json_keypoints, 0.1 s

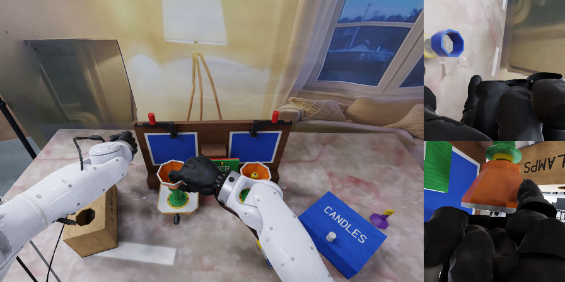R 445 102 197, -15 74 -65, -77 -50 -39, 0, tips -4 -143 172, -6 -157 174, -18 -134 104, -4 -136 98, 14 -135 95. L 629 349 106, 7 49 -87, 99 -16 0, 55, tips -8 117 200, -3 189 189, 1 131 108, 14 131 99, 30 132 94. Camera 84 -9 723, 71 2 -70, 3 -100 0
{"right": {"points": [463.1, 13.1, 274.9, 452.5, 107.2, 200.5, 437.1, 97.2, 192.7], "thumb": [-3.7, -143.5, 172.3], "index": [-6.0, -157.2, 173.6], "middle": [-17.9, -134.0, 104.1], "ring": [-4.0, -136.0, 97.9], "little": [13.6, -134.6, 95.2]}, "left": {"points": [619.6, 290.4, 210.4, 665.7, 343.3, 106.1, 591.4, 355.0, 106.3], "thumb": [-8.0, 117.0, 200.1], "index": [-3.1, 189.2, 189.2], "middle": [0.8, 130.6, 108.2], "ring": [13.9, 130.9, 98.7], "little": [30.2, 131.5, 93.9]}}

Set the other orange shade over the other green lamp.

{"right": {"points": [463.0, 13.4, 267.4, 452.4, 107.3, 192.8, 436.9, 97.3, 185.0], "thumb": [-3.8, -143.6, 172.3], "index": [-6.4, -158.0, 174.3]}, "left": {"points": [619.6, 290.6, 210.3, 665.3, 343.5, 105.9, 591.6, 355.1, 106.1], "thumb": [-8.0, 116.7, 200.2], "index": [-3.2, 189.3, 189.2]}}
